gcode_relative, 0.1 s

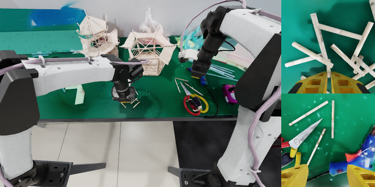R 439 -307 100, 3 3 -100, 96 -29 2, 46. L 316 23 12, 1 1 -100, 2 -100 -1, 3. Camera 60 -78 528, 50 5 -86, 5 -100 -3

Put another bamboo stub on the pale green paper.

T1 G91 G1 X0.0 Y0.0 Z0.0 A0.0 B0.0 C0.0 S46.9
T2 G91 G1 X2.1 Y-2.0 Z10.4 A-1.0 B-1.1 C0.0 S0.0
